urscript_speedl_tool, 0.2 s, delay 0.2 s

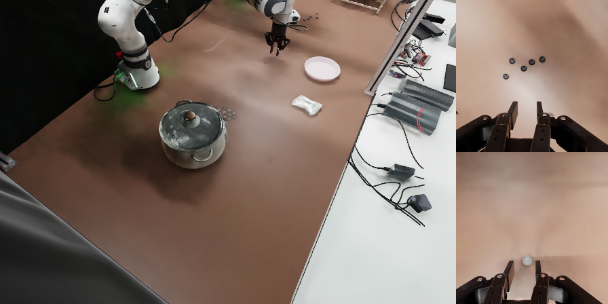R 258 820 1180, 0 100 0, 83 0 -56, 34. L 507 676 1633, 0 100 0, -97 0 -25, 31. Camera 855, 0 84 54, 100 0 0

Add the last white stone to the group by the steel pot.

speedl(in_tool([0.000, 0.005, 0.033, 0.00, 0.00, 0.00]), a=5) # right
rq_move(159) # right
speedl(in_tool([0.000, 0.000, 0.000, 0.00, 0.00, 0.00]), a=5) # left
rq_move(167) # left
